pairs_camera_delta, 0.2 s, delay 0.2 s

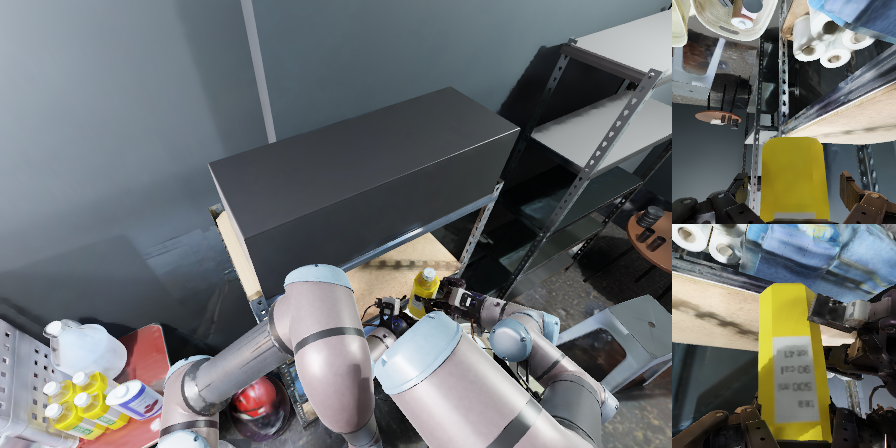R 244 185 943, -72 -17 67, -62 58 -52, 55. L 243 243 993, 65 -33 69, -74 -50 45, 87. Camera 989, -2 -66 -75

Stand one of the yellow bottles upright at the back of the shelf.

R: position x=+0 y=+0 z=+0 rotation rx=+0.1 ry=+0.0 rz=-0.1 grip=-40 | L: position x=-22 y=+18 z=-17 rotation rx=+0.0 ry=+0.1 rz=+0.0 grip=+1
